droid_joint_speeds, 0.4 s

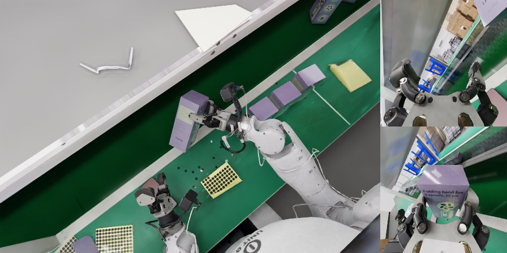R joints -95 -82 92 -119 -39 -4 36, 464 -146 228, 86 48 -16, 28 -72 -64, 81. L joints 96 -69 -48 -94 153 48 -15, 379 97 182, 93 -22 31, 17 -49 -86, 120. Camera 254 38 919, 25 -19 -95, -61 -80 0

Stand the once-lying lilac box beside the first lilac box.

[-1.13, 0.01, 0.06, -0.64, -0.99, -0.02, -0.79, 0.66, 0.09, 0.05, -0.11, -0.04, -0.09, 0.01, 0.14, 0.00]
